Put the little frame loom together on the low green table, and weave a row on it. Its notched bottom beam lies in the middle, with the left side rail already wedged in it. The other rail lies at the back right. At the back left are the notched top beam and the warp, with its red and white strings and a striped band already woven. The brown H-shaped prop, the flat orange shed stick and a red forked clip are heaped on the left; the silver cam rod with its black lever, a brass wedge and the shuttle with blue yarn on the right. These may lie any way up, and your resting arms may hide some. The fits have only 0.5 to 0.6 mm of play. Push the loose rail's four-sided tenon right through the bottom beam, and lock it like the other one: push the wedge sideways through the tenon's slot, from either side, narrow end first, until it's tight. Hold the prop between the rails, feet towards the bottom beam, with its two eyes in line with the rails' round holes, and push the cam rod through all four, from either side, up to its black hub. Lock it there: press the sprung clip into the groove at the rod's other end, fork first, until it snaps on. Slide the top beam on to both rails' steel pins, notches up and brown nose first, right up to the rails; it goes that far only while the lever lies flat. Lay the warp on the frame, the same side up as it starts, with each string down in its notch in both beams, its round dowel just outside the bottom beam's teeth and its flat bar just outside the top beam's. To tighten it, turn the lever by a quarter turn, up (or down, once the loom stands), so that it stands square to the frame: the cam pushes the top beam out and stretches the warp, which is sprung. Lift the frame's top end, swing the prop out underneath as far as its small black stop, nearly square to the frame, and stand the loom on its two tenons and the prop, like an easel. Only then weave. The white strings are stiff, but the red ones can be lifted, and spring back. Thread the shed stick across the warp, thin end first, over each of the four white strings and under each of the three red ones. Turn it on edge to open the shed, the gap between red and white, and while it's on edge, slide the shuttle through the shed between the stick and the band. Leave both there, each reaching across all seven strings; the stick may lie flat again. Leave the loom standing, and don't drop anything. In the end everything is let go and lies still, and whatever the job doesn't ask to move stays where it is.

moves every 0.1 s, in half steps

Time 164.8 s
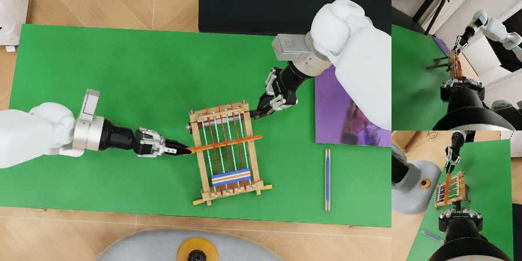C575 R538778333462588472480521596017e592669278 L499776311596524487512420441015e401679284

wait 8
R500500500500500500514
R500500500500500500511
R500500500500500500509
hold
hold
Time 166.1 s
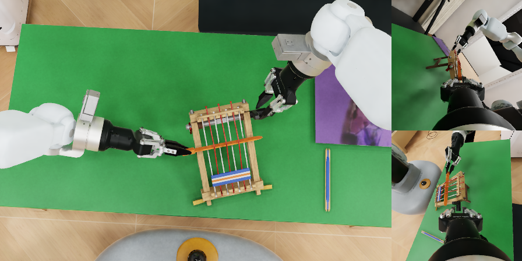C575 R538778333462588472480521596027e593668277 L499776311596524487512420441015e401679284

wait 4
R508484503
R517468508
R532460497502512500500
R541462484504526502500
R549484449504548504500
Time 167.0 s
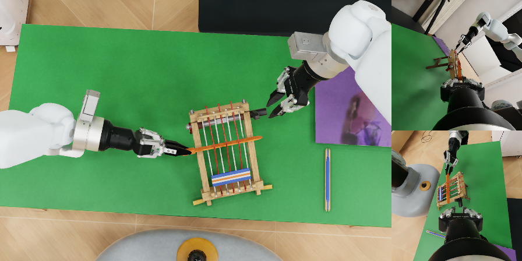C575 R542772332460589477488520597027e600664273 L499776311596524487512420441015e401679284

R548504423506562503500
R550520398506570503500
R543526395509574505500
R541530395508574503500
R541536393506574501500
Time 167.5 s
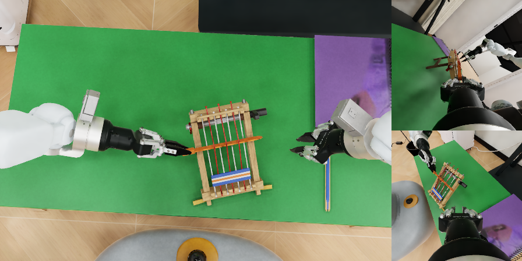C575 R558779312457588519557510582027e630665233 L499776311596524487512420441015e401679284

R540538397506576501500
R542540397506576499500
R544544397504576498500
R544548397504576498500
R546554401502570496500
